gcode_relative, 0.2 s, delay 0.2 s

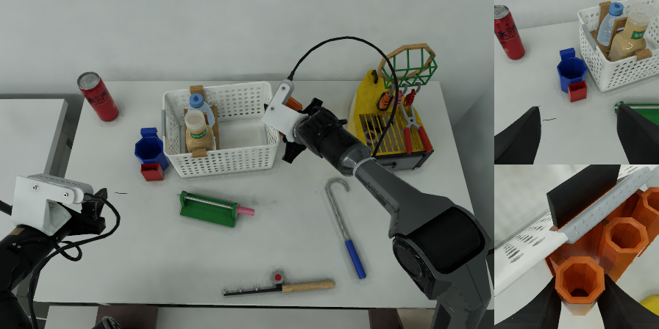R 451 -71 118, 52 8 -85, 77 -46 43, 26. L 237 309 268, 80 -17 -57, -21 -98 -1, 56. Camera 3 14 854, 44 3 -90, 2 -100 -3

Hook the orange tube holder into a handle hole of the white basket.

T1 G91 G1 X0.2 Y1.2 Z-3.4 A4.1 B0.2 C0.1 S15.1
T2 G91 G1 X0.0 Y0.0 Z0.0 A0.0 B0.0 C0.0 S55.7
